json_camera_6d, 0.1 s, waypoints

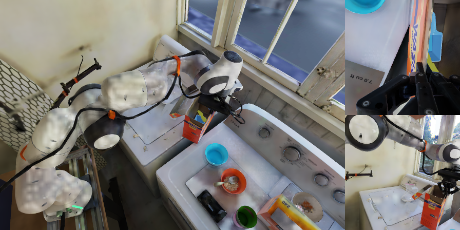R 199 -18 906, -3 54 84, -87 -42 24, 4. Camera 923, 0 -58 -81
{"arm": {"position": [0.199, -0.018, 0.906], "rotation": [-0.488, 0.729, -0.480, -0.872, -0.424, 0.243], "gripper": 0.004}}

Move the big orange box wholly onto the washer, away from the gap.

{"arm": {"position": [0.178, -0.042, 0.886], "rotation": [-0.488, 0.725, -0.486, -0.872, -0.423, 0.245], "gripper": 0.001}}
